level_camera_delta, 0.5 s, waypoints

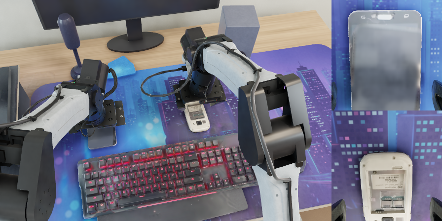R 86 707 509, -3 99 13, 98 1 19, 83. L -185 721 462, -8 93 36, 98 1 19, 98. Camera 751, 0 82 57, 100 0 0

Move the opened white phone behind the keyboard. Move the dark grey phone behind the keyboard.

R580370430517500504508 L460360410504500499501
